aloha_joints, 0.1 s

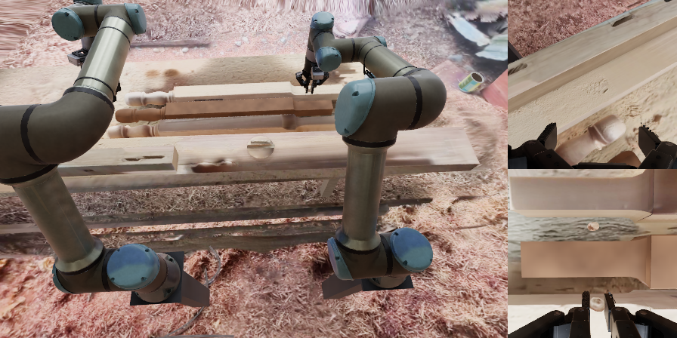R joints 91 -54 77 -113 -90 3, 705 -221 105, 0 0 -100, 2 100 0, 18. L joints 89 -64 67 -72 -78 28, 578 547 255, -36 22 -91, 52 85 0, 88. Camera -162 43 1017, 48 -1 -88, -5 -100 -2
[1.547, -1.109, 1.175, -1.256, -1.364, 0.496, 1.00, 1.597, -0.945, 1.343, -1.972, -1.577, 0.056, 0.20]

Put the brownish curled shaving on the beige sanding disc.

[1.547, -1.109, 1.175, -1.256, -1.364, 0.496, 1.00, 1.602, -0.951, 1.348, -1.974, -1.577, 0.061, 0.00]
